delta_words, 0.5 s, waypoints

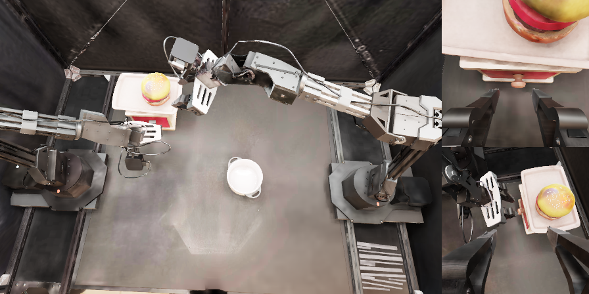R -98 553 364, -75 65 15, 19 0 98, 58. L -235 779 380, 1 86 50, 100 -2 1, 43. Camera 871, 2 93 37, 100 -2 0

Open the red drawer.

R right 0 tipaway 0 open 1 L right 5 down 31 away 14 cw 1 tipleft 1 open 1
